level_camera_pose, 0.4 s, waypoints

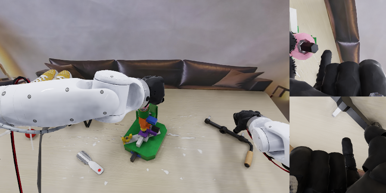R 429 617 430, -17 98 13, -60 0 -80, 28, tips -43 -128 196, -23 -159 195, -42 -128 96, -29 -131 86, -8 -124 83. L -8 384 414, -34 79 51, 83 0 56, 52, tips -31 118 204, -19 180 192, -28 134 93, -16 135 89, 2 128 78. Camera 686, -1 69 73, 100 1 0
R607654358483598513440500420028t500500500i500500500m500500500r500500500l500500500 L498596354466579551583500556052t500500500i500500500m500500500r500500500l500500500

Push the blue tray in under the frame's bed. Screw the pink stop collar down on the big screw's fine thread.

R607654358483598513440500420031i500501500 L498596354481579558595500530056
